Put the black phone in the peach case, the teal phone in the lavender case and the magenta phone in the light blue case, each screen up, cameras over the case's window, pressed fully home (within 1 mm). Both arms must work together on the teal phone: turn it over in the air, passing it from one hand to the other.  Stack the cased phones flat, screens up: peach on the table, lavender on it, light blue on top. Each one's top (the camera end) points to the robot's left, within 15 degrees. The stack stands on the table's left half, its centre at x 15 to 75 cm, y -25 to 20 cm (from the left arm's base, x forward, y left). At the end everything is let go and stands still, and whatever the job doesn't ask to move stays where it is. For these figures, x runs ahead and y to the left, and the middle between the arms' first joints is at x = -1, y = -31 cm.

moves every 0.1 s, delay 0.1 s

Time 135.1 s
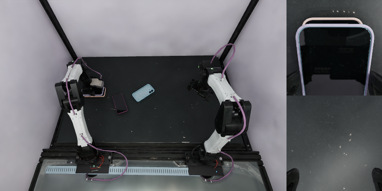C558 R579708379500598518582510443093 L413730401518598500498501400075

L505506501
L505505501
L505504500
L505504500
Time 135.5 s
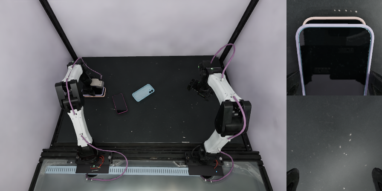C558 R579708379500598518582510443093 L413731402518598501498501400075

L505504500
L505504499
L505503499
L504500501
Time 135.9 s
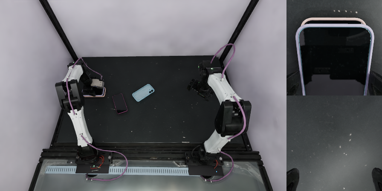C558 R579708379500598518582510443093 L413732402518598501499501400075

L503500501
L503500501
L503500501
L502500501
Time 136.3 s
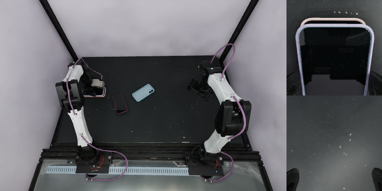C558 R579708379500598518582510443093 L414732402518598501499501400075

hold
hold
hold
L501500500501501500519
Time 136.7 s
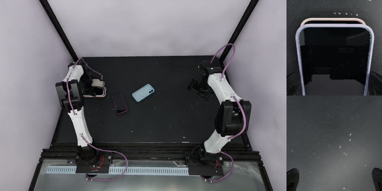C558 R579708379500598518582510443093 L414732402518598501499501400075

L500500500500501500519
L500500500500500500518
L498498499
L496498499
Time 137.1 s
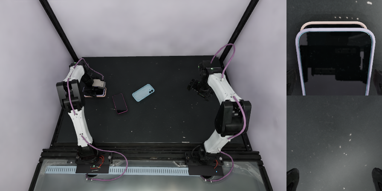C558 R579708379500598518582510443093 L415733402517598501498502400092

L496498499
L496498499
L497488500
L498480500
L499475500
L499474501
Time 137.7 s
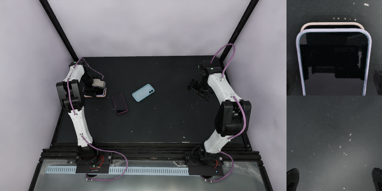C558 R579708379500598518582510443093 L415731402518598501498501400092

L513475499500497500500
L528474498500494500500
L530475499501493500500
L540475500502491500500
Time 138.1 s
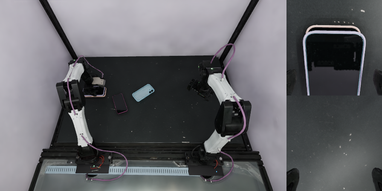C558 R579708379500598518582510443093 L417727402518598500501500400092

L543479499502489500500
L546485497501487499500
L536491497501488499500
L537492500502488499500
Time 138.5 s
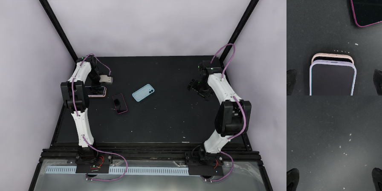C558 R579708379500598518582510443093 L430723401517599501508500400092

L538491502503487499500
L544489502503486499500
L538489502504489500500
L538489502504488500500
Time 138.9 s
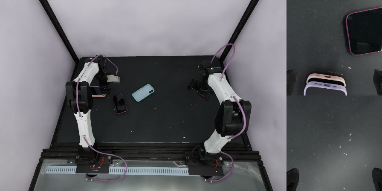C558 R579708379500598518582510443093 L440723401517599501516499401092

L537490503503487500500
L541490503503485500500
L535491503504488500500
L536490505505488500500
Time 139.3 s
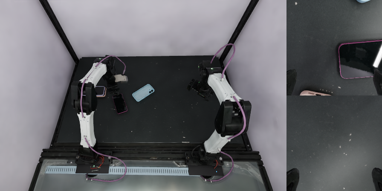C558 R579708379500598518582510443093 L454722399517599502526498404092

L536489507505486500500
L541488507505485501500
L535488508505488501500
L538488510505488500500
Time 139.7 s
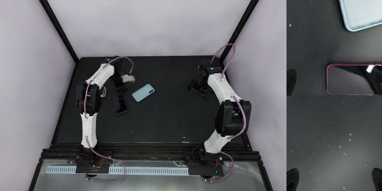C558 R579708379500598518582510443093 L463722398516599503535497406092

L537492511504487500500
L542496510503485501500
L535502507502488501500
L533505503500489502500
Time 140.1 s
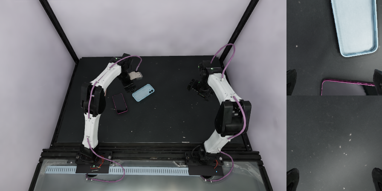C558 R579708379500598518582510443093 L477717400517598510544501410092

L527505503500489502500
L526503507501489502500
L525503506501490502500
L522503504501492502500
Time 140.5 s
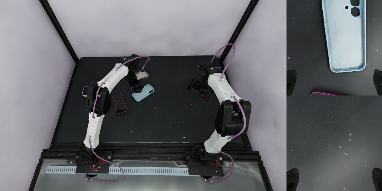C558 R579708379500598518582510443093 L485718400516598510550501414092

L517504504501493502500
L510504504501494502500
L508504505501495502500
L509503505501496501500
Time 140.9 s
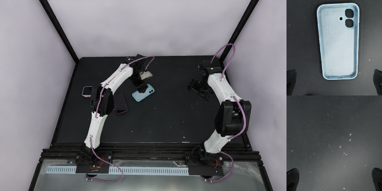C558 R579708379500598518582510443093 L491717399515598511556501417092

L511503506502496501500
L513504505502497501500
L513504504502497502500
L510504505501497502500
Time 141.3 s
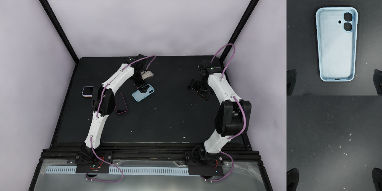C558 R579708379500598518582510443093 L493717399515598511558500418092

L506504505501498502500
L503504505
L502505504
L502504505
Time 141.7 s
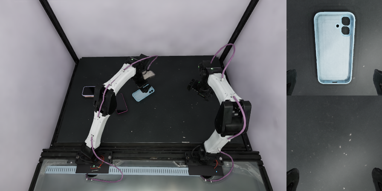C558 R579708379500598518582510443093 L495717399514598511559500419092

L502504505
L502504505
L502503503
L503501503
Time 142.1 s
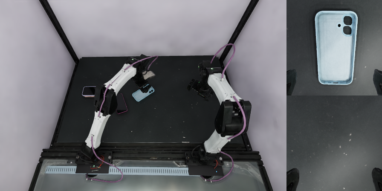C558 R579708379500598518582510443093 L495718400513599511559501420092

L502499502
L501498502
hold
hold
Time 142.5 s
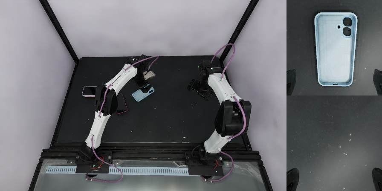C558 R579708379500598518582510443093 L495718400513599511559502419092

hold
L502503502
L504508503
L508519506
L511528507
L511530506
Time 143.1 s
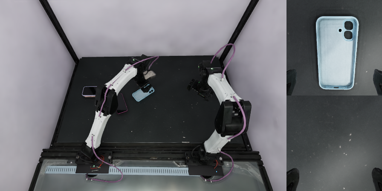C558 R579708379500598518582510443093 L497720401513598513559502420092

L510528505
L507520505
L506516505
L503517503
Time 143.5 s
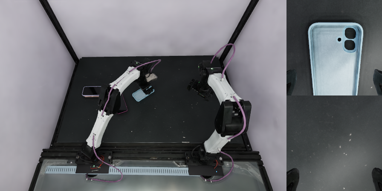C558 R579708379500598518582510443093 L499728403513598512559502419092

L502520499
L500523497
L499521495
L498520494497500502500
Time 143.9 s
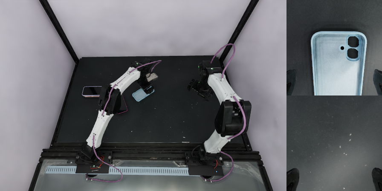C558 R579708379500598518582510443093 L501729405515598515559503420092

L498520494497500502500
L497521493497500502500
L497518494
L497516493
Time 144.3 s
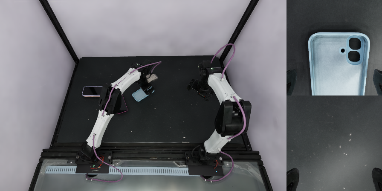C558 R579708379500598518582510443093 L501732405515598514559503420092

L498512494
L497511494
L497511493
L497511493497500502500
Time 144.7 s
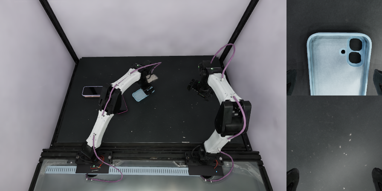C558 R579708379500598518582510443093 L501733405515598515559503420092

L497510494
L498507496
L499504498
L499502499
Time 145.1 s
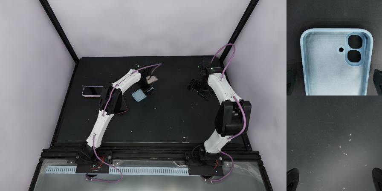C558 R579708379500598518582510443093 L500735403514598513559502420092

hold
hold
hold
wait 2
L500499500500500500477
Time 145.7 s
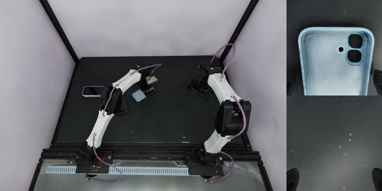C558 R579708379500598518582510443093 L500736403513598512559502420092

L500500500500500500477
L500500500500500500484
L500500500500500500495
L500500500500500500495
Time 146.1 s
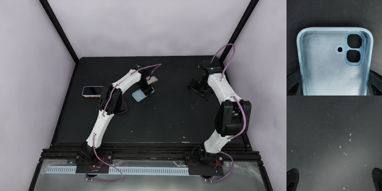C558 R579708379500598518582510443093 L500736403513598512559502420075

L500500499500500500495
L500491500500500500505
L500482500
L500477500
L501474501
L498465502502497499500
L494459501501495499500
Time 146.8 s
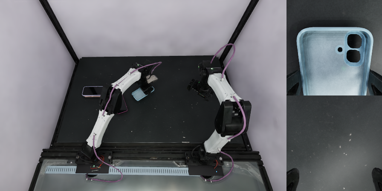C558 R579708379500598518582510443093 L500732403513599511560502420075

L484461501501487499500
L475466502502480498500
L466476501501474499500
L462474503503471498500
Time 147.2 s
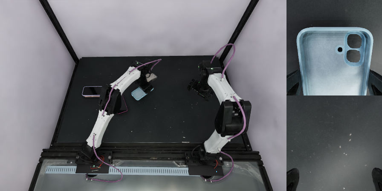C558 R579708379500598518582510443093 L497729401510599509567500426075

L463468511508469496500
L464467513509469496500
L465469513509469496500
L467471514509469496500
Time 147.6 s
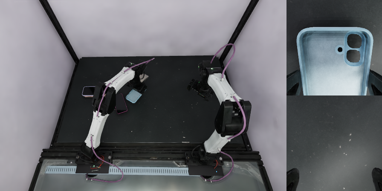C558 R579708379500598518582510443093 L486728399505599509584501446075

L465474512508468497500
L464475510508468497500
L464474510508468497500
L463474510508469497500
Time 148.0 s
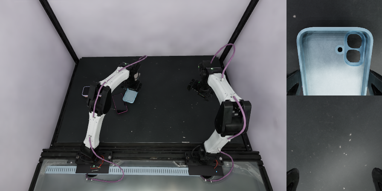C558 R579708379500598518582510443093 L476728399501599511596502472075

L463473510508469497500
L462474510508469498500
L462475508508469498500
L462476508508469499500
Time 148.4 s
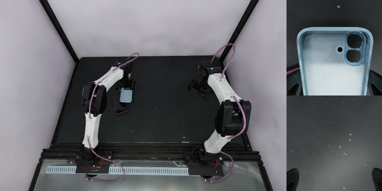C558 R579708379500598518582510443093 L466727399497599512600503500075

L462477507507469499500
L461477507507468499500
L460477506507468499500
L459477504507468500500
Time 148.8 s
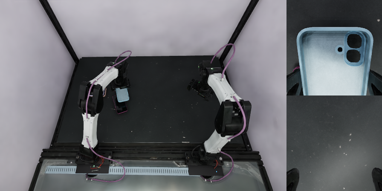C558 R579708379500598518582510443093 L457727400493599511596503528075

L460477503506469500500
L460477503506469500500
L460478501505469500500
L459478500505469501500
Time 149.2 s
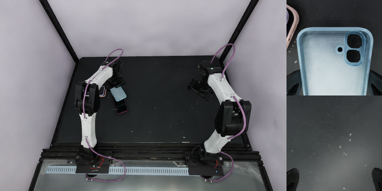C558 R579708379500598518582510443093 L447727400490599511584503554075

L459478498504469501500
L459478498504469501500
L459478498504469501500
L458478499504469501500
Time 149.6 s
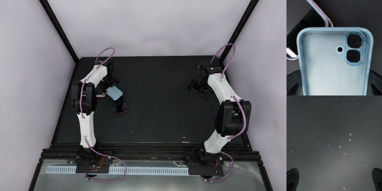C558 R579708379500598518582510443093 L437727400487599507566503575075

L459478500504469502500
L459478502505469502500
L461478503505470502500
L463482502504472502500
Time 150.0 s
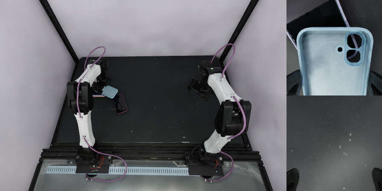C558 R579708379500598518582510443093 L429726399485599504545503589075

L469484501502477502500
L473487501501481502500
L477491500500484502500
L479493498500486502500
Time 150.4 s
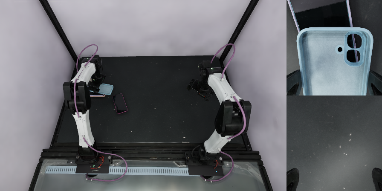C558 R579708379500598518582510443093 L421723400484599503522501598075

L479492498500487502500
L480491499501488502500
L483490500501491502500
L483491500500491502500
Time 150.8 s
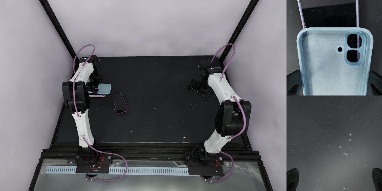C558 R579708379500598518582510443093 L417723399484599500511501599075

L483491500500491502500
L483492500500492502500
L485492499500494502500
L488491499500496502500
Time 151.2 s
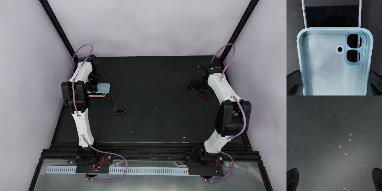C558 R579708379500598518582510443093 L415723399485599499504502600075

L490491500501497503500
L491491500501498503500
L491491500501498503500
L492492500
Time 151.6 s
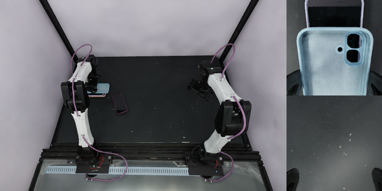C558 R579708379500598518582510443093 L414723399484599499503502600075

L493493500
L496495500
L499496500
L501497501
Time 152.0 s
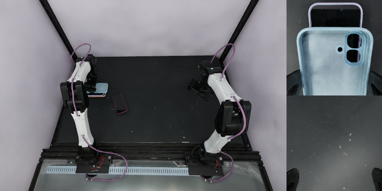C558 R579708379500598518582510443093 L412722399482598498501502600075

L501497501
L501498501
L501498500
L501498500
L501498500
L501498500
L501498500
L501498500
L501498500
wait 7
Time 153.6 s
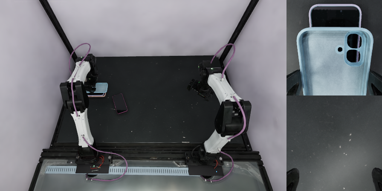C558 R579708379500598518582510443093 L412721399482598499501501600075

hold
L500502500
L500502500
L496504500
L491506500
L485509501
L481512500
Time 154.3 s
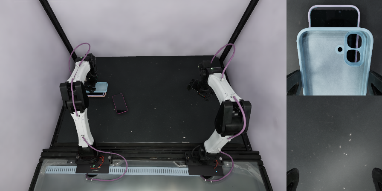C558 R579708379500598518582510443093 L412721399482598500501500600075

L480514499
L484515499
L490513500498502499500
L495514500498502499500
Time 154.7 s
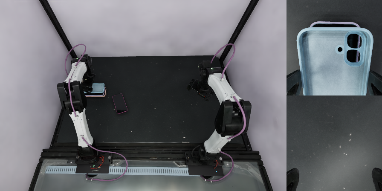C558 R579708379500598518582510443093 L406722399482598500499499600075

L498516500497502499500
L498519500497502499500
L498521499497502499500
L498523498496502499500
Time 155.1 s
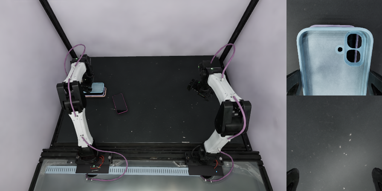C558 R579708379500598518582510443093 L405722400481598501499498600075

L498523498496501499500
L498520498497501499500
L498519498496501499500
L499518497496501498500
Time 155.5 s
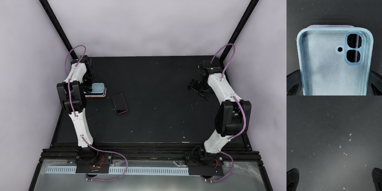C558 R579708379500598518582510443093 L405724400481598502500498600075

L498516498496501498500
L499515498496501499500
L499516498496501499500
L500515498496501499500
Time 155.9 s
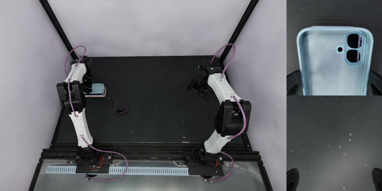C558 R579708379500598518582510443093 L405725400481598501500499600075

L500514499497501499500
L500509499
L500503500
hold
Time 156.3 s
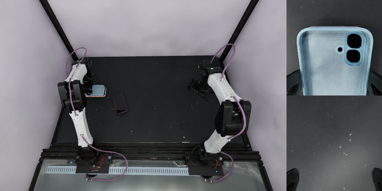C558 R579708379500598518582510443093 L405728399482598499501502600075

hold
hold
L500500499500500500519
L500500499500500500519
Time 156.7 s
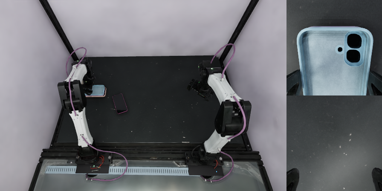C558 R579708379500598518582510443093 L405728399482598499501501600077

L500499499500500500515
L500498500
L500498500
L500498500
L500489500
L500480500
L500475500
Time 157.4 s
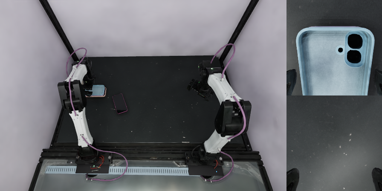C558 R579708379500598518582510443093 L405729399483598498501502600093

L500471502
L506464501501504500500
L511458497500507499500
L523464493499515498500
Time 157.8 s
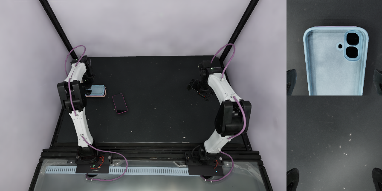C558 R579708379500598518582510443093 L405725399483598498501502600093

L531471489499521497500
L542478486499526497500
L547483484499529496500
L546487485499530496500
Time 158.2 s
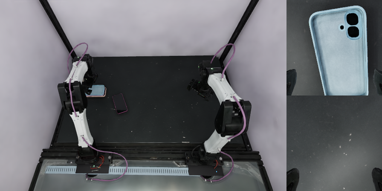C558 R579708379500598518582510443093 L412720396485599497519506598093

L543489489500530496500
L542490490501529496500
L542490491502529495500
L543489491502529495500
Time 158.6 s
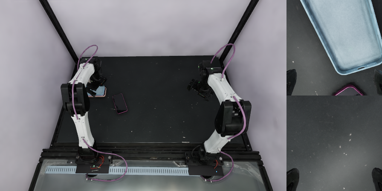C558 R579708379500598518582510443093 L423720391488599496545509589093

L543489491502530495500
L543489491502530495500
L544490490501530495500
L542490490501529495500
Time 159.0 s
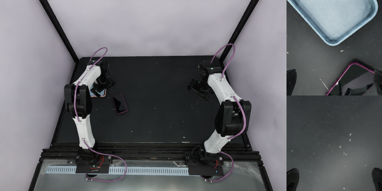C558 R579708379500598518582510443093 L435720387491600496568509573093

L539490491501526495500
L531490492501521495500
L527490493502518496500
L523490493502515496500
